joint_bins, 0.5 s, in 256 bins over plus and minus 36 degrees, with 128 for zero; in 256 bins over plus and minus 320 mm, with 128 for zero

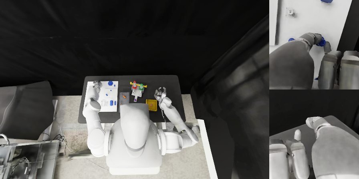R joints 13 -50 69 110 85 -22 31, 494 -290 198, 96 -28 4, -24 -73 65, 25, tips -40 -79 197, -38 -109 196, -19 -77 100, 0 -79 94, 19 -84 81. L joints 76 -26 -43 21 -120 -19 4, 595 449 38, 30 58 -76, 88 -47 -1, 11, tips -38 88 191, -38 107 193, -17 76 101, 2 78 95, 22 81 85. Camera 48 -4 1268, 37 0 -93, -1 -100 -1

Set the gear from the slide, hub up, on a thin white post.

128 128 128 128 128 128 128 72 128 128 128 128 128 128 128 128 128 128 128 128 128 128 128 120 135 134 106 134 121 143 72 127 126 129 127 130 129 128 128 128 128 128 128 128 128 128
